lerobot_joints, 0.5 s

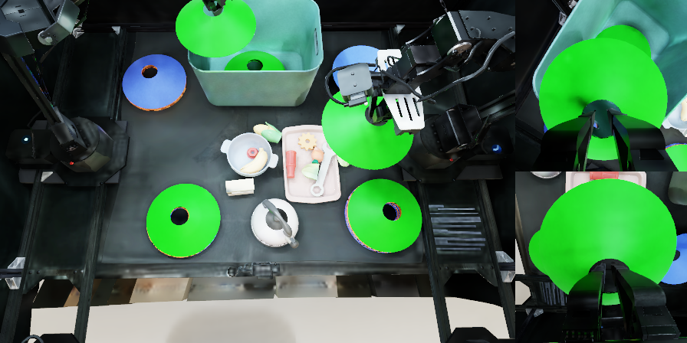R joints 7 -24 14 0 92 3, -38 -217 272, -1 12 -99, 100 9 0, 5. L joints 34 14 -27 0 97 -3, 239 105 270, 7 -8 -99, -82 -58 -1, 12. Camera -318 18 814, 31 -1 -95, -1 -100 1
{"right_j1.pos": 7.1, "right_j2.pos": -23.5, "right_j3.pos": 13.5, "right_j4.pos": -0.3, "right_j5.pos": 92.0, "right_j6.pos": 3.1, "right_grip.pos": 9, "left_j1.pos": 33.6, "left_j2.pos": 14.3, "left_j3.pos": -27.1, "left_j4.pos": -0.2, "left_j5.pos": 96.9, "left_j6.pos": -3.0, "left_grip.pos": 19}

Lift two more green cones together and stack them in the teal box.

{"right_j1.pos": 1.1, "right_j2.pos": -20.8, "right_j3.pos": 11.5, "right_j4.pos": 0.0, "right_j5.pos": 91.3, "right_j6.pos": 0.5, "right_grip.pos": 71, "left_j1.pos": 30.2, "left_j2.pos": 24.0, "left_j3.pos": -35.7, "left_j4.pos": -0.9, "left_j5.pos": 95.0, "left_j6.pos": -0.7, "left_grip.pos": 71}
